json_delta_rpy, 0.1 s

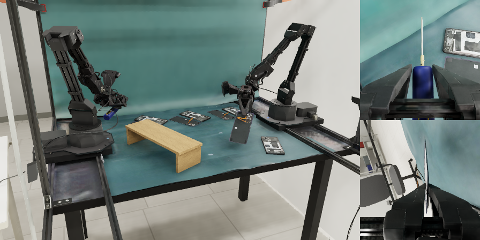R -93 -176 121, -62 57 -54, 42 -34 -84, 2. L 245 306 102, 68 -44 -59, -56 -83 -2, 27. Camera -1128 477 553, 88 -31 -36, -33 -94 1

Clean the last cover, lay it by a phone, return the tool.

{"right": {"position": {"x": -4.0, "y": -4.9, "z": 0.0}, "rotation": {"roll": -0.7, "pitch": -0.6, "yaw": 3.7}, "grip": 0.00}, "left": {"position": {"x": 1.6, "y": 1.9, "z": -11.1}, "rotation": {"roll": 0.1, "pitch": 1.0, "yaw": 1.2}, "grip": 0.00}}
